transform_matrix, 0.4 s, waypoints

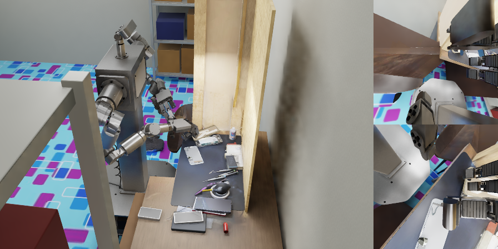R 289 72 37, -11 15 -98, -99 -14 9, 85, tips -59 -48 147, -83 -140 146, -69 -175 144, -6 -90 64. L 185 243 70, 22 -5 -97, 63 -76 18, 105, tips -60 58 143, -83 173 130, -63 202 126, -11 105 33. Camera 494 -1623 1291, -8 82 -56, 99 10 0
right matrix: 0.123 -0.986 -0.110 0.289 -0.978 -0.139 0.154 0.072 -0.167 0.089 -0.982 0.037; gripper: 0.085; thumb: -0.059 -0.048 0.147; index: -0.083 -0.140 0.146; middle: -0.069 -0.175 0.144; ring: -0.006 -0.090 0.064
left matrix: 0.745 0.630 0.218 0.185 0.653 -0.756 -0.049 0.243 0.133 0.179 -0.975 0.070; gripper: 0.105; thumb: -0.060 0.058 0.143; index: -0.083 0.173 0.130; middle: -0.063 0.202 0.126; ring: -0.011 0.105 0.033

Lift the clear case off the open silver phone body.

right matrix: 0.153 -0.982 -0.110 0.270 -0.974 -0.169 0.150 0.059 -0.166 0.085 -0.983 0.034; gripper: 0.084; index: -0.083 -0.139 0.145; middle: -0.072 -0.180 0.144
left matrix: 0.746 0.629 0.219 0.185 0.652 -0.756 -0.050 0.243 0.134 0.180 -0.974 0.070; gripper: 0.107; ring: -0.011 0.105 0.032
